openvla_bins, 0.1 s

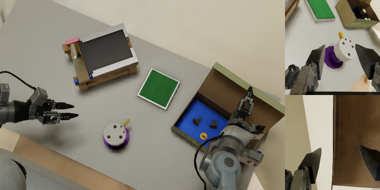R 332 -1 1164, 39 -69 61, -17 59 78, 60. L -227 52 1190, 86 1 51, 42 56 -71, 46. Camera 1380, 0 -24 -97

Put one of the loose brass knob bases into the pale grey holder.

122 139 130 116 130 116 150 128 128 128 128 128 128 116
